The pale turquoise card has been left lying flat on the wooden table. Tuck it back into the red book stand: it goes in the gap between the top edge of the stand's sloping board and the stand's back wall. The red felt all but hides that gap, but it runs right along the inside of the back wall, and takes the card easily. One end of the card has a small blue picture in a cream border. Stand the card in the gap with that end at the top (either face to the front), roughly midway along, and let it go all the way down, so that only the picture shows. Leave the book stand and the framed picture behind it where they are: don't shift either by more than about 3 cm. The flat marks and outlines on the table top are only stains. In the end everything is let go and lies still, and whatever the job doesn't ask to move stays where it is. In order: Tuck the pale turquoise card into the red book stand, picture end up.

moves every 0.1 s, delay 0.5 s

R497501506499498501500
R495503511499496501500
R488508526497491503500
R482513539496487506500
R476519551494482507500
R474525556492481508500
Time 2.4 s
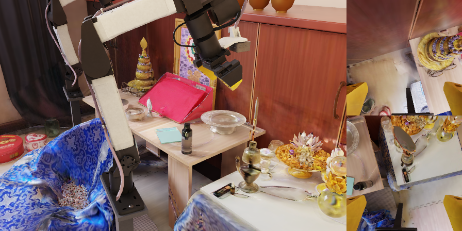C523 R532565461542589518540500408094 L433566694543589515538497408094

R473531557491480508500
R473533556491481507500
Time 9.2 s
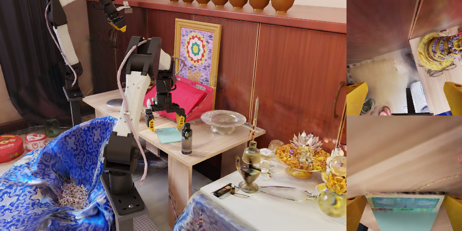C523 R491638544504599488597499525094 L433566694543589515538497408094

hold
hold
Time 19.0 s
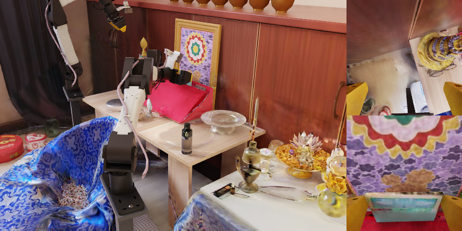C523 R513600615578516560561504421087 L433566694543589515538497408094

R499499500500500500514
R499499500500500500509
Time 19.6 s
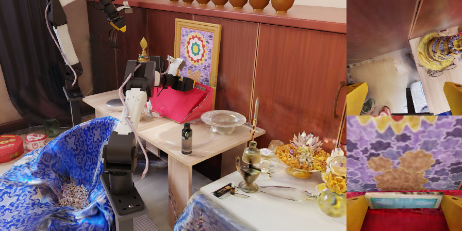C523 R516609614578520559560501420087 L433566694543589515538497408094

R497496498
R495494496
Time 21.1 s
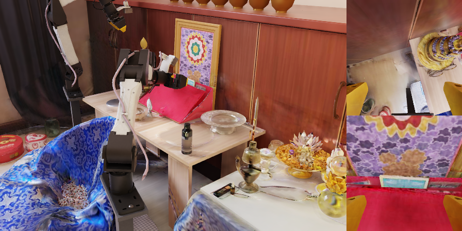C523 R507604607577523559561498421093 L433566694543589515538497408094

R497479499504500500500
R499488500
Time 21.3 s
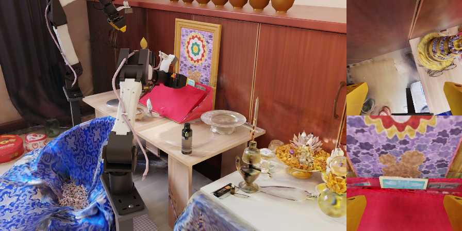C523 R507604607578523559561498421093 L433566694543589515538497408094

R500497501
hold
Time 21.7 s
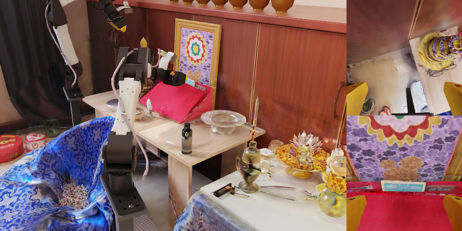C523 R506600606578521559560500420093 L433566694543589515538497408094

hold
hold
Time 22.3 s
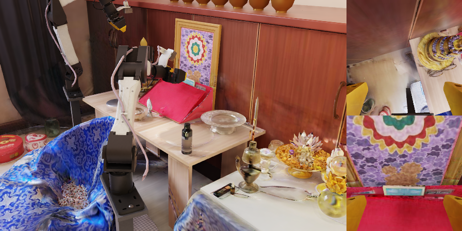C523 R506597606578520559560501420093 L433566694543589515538497408094

hold
hold
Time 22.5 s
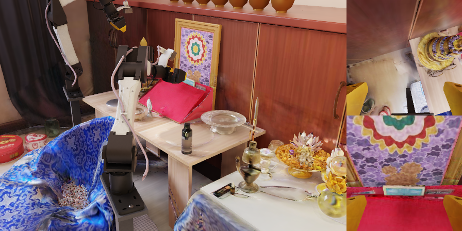C523 R506597606578520559560501420093 L433566694543589515538497408094

hold
hold
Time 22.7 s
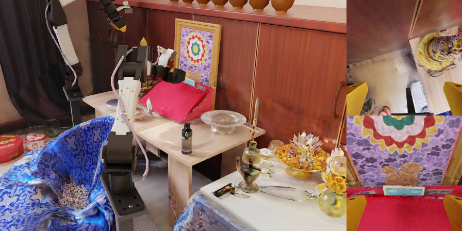C523 R506597606578520559560501420093 L433566694543589515538497408094

hold
hold
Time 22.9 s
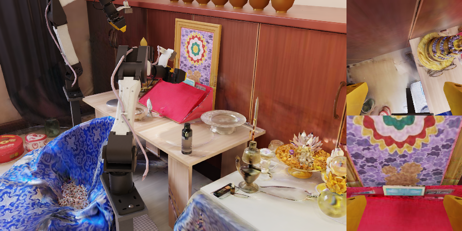C523 R506597606578520559560501420093 L433566694543589515538497408094

hold
hold
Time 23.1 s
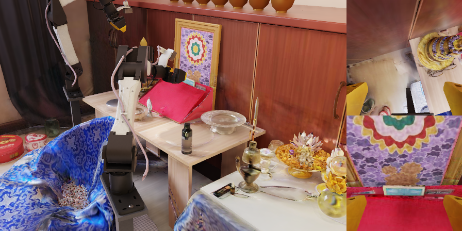C523 R506597606578520559560501420093 L433566694543589515538497408094

done
